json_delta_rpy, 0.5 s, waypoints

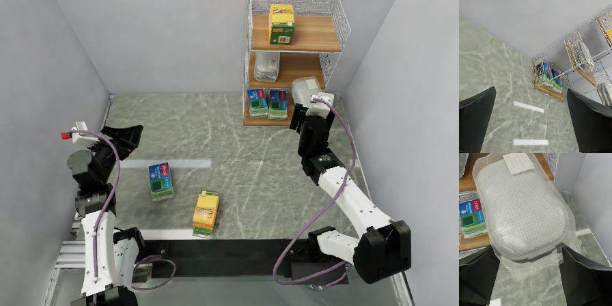R 385 -277 288, 95 -27 -12, -27 -96 5, 66. L 295 296 311, 99 -15 -2, -8 -67 73, 85. Camera -170 0 974, 51 -1 -86, 0 -100 1

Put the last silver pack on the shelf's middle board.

{"right": {"position": {"x": 0.2, "y": -4.3, "z": 13.7}, "rotation": {"roll": 0.9, "pitch": -2.6, "yaw": -1.9}, "grip": 0.52}, "left": {"position": {"x": 0.0, "y": -0.1, "z": 0.0}, "rotation": {"roll": 0.0, "pitch": 0.0, "yaw": 0.1}}}
